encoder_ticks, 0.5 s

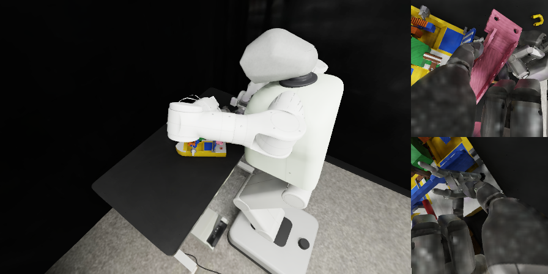R joints 102 -58 -52 110 133 -16 -11, 351 -148 103, 80 35 -48, 50 -83 24, 6, tips -39 -89 191, -40 -102 193, -24 -79 96, -4 -83 91, 16 -88 80. L joints 109 -27 -33 105 143 -38 0, 339 -81 214, 44 -75 -49, -90 -34 -29, 37, tips -46 72 198, -46 119 198, -25 76 100, -5 79 94, 14 83 85. Camera -22 656 935, 36 -57 -74, -84 -54 0
3213,1391,1458,3296,3558,1869,1919,6,-39,-89,191,-40,-102,193,-24,-79,96,-4,-83,91,16,-88,80,3287,1743,1671,3239,3672,1620,2048,37,-46,72,198,-46,119,198,-25,76,100,-5,79,94,14,83,85

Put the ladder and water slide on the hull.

3213,1391,1458,3296,3558,1869,1919,0,-39,-88,192,-40,-101,193,-24,-79,96,-4,-83,91,16,-88,80,3227,1744,1698,3212,3651,1614,2059,20,-46,72,198,-46,119,198,-25,76,100,-5,79,94,14,83,85
